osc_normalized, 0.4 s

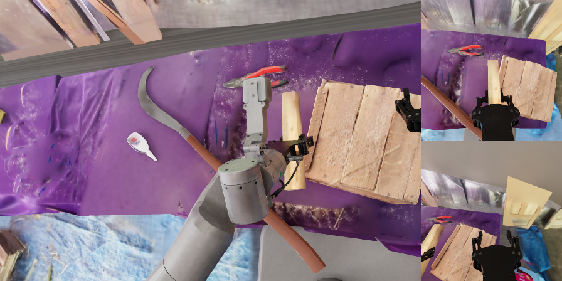R 472 -223 216, 82 11 -57, 14 -99 0, 70. L 410 22 125, 43 1 -90, 10 -99 4, 33. Camera 302 -195 849, 13 49 -86, 8 -87 -48

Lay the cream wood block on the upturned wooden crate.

[0.000, 0.000, 0.000, 0.000, 0.000, 0.000, -1.00, 0.050, -0.598, -0.010, 0.004, -0.014, -0.324, 1.00]
